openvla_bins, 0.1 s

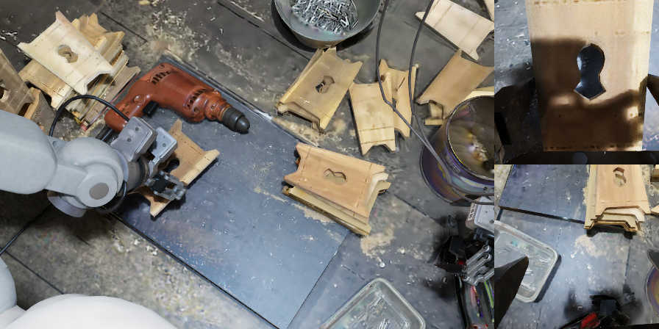R 305 109 956, -51 9 86, 33 -90 29, 100. L -147 11 1133, 25 0 97, 77 61 -19, 90. Camera 1186, 0 -30 -95

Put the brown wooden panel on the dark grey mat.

128 128 128 128 128 128 255 123 129 135 129 126 123 173
